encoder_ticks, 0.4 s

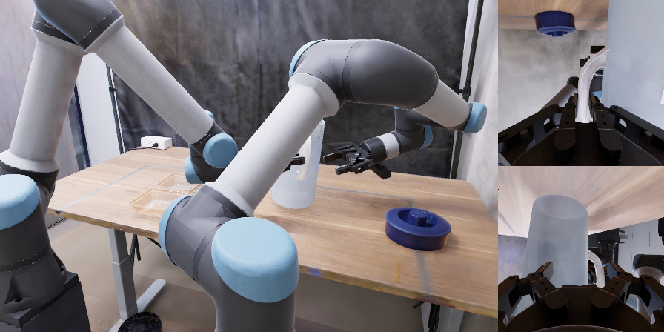R joints -209 -38 57 -37 -59 6, 596 -284 151, -46 84 -28, -87 -50 -6, 85. L joints -227 -67 117 -56 -251 2, 489 -199 194, 40 -91 10, 91 40 7, 17. Camera -367 -376 486, 88 33 -34, 35 -94 0
-332,1612,2694,1622,1373,2122,85,-539,1285,3375,1414,-803,2074,17

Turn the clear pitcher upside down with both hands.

-320,1688,2587,1819,1447,2067,85,-539,1285,3375,1414,-803,2074,0
